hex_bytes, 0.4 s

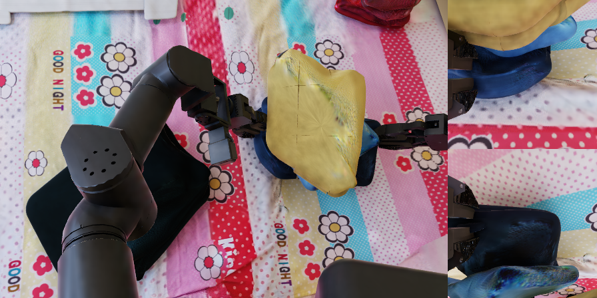R 538 833 374, -62 77 14, -75 -64 17, 12. L 240 858 387, 68 73 7, -72 69 -8, 11. Camera 899, 16 92 36, 99 -17 0

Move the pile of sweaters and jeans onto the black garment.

7F381E7E0800800800FFF8017767437A37F57F5FFF
